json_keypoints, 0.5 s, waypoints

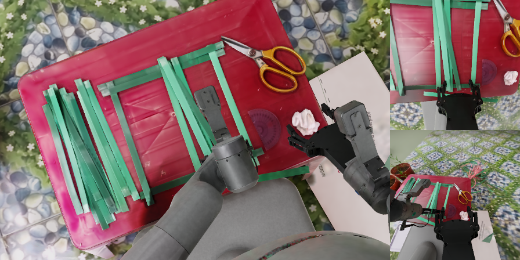R 259 -213 216, 80 15 -58, 18 -98 -1, 70. L 283 -60 35, 21 -5 -98, 3 -100 6, 70. Camera 164 55 1179, 16 -6 -98, -36 -93 0
{"right": {"points": [163.0, -230.9, 285.3, 251.3, -168.5, 216.4, 267.3, -257.5, 215.7]}, "left": {"points": [257.3, -53.7, 152.1, 284.2, -105.0, 37.7, 281.8, -14.8, 32.4]}}

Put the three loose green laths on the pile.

{"left": {"points": [261.8, -53.0, 149.4, 286.7, -97.8, 31.8, 286.8, -7.4, 32.1]}}
